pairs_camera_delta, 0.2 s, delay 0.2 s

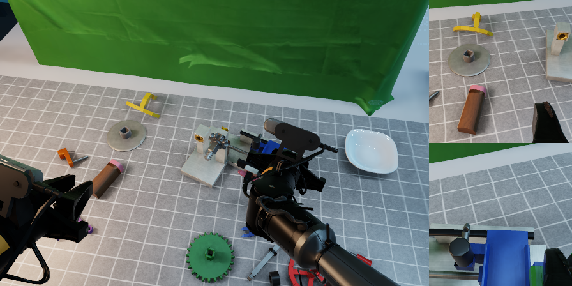R 158 29 625, 39 -28 88, 89 36 -28, 11. L -211 67 466, 31 -35 88, 93 29 -21, 27. Camera 661, 0 -58 -82

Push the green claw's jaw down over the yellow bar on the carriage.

R: position x=-10 y=-6 z=+3 rotation rx=+0.0 ry=+0.2 rz=+0.0 grip=-11 | L: position x=-5 y=+6 z=+4 rotation rx=-1.2 ry=-1.6 rz=+1.2 grip=-1
